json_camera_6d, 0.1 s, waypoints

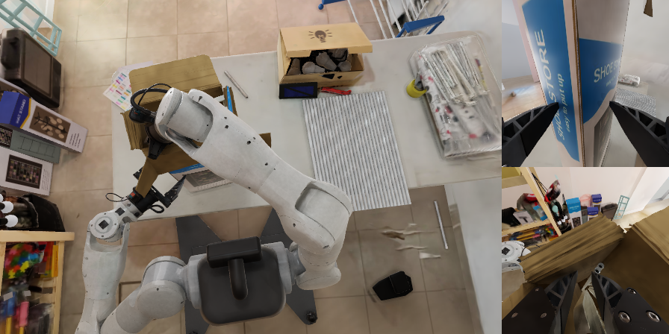R -252 -83 799, -55 5 84, 26 -94 23, 22. L -249 11 987, 67 -66 34, 73 66 -15, 80. Camera 1325, 0 -23 -97
{"right": {"position": [-0.252, -0.083, 0.799], "rotation": [-0.797, -0.342, -0.498, 0.258, -0.938, 0.230], "gripper": 0.022}, "left": {"position": [-0.249, 0.011, 0.987], "rotation": [0.122, -0.352, -0.928, 0.732, 0.663, -0.155], "gripper": 0.080}}

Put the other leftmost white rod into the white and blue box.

{"right": {"position": [-0.252, -0.083, 0.799], "rotation": [-0.794, -0.344, -0.502, 0.259, -0.937, 0.234], "gripper": 0.022}, "left": {"position": [-0.249, 0.011, 0.987], "rotation": [0.125, -0.348, -0.929, 0.737, 0.659, -0.148], "gripper": 0.080}}
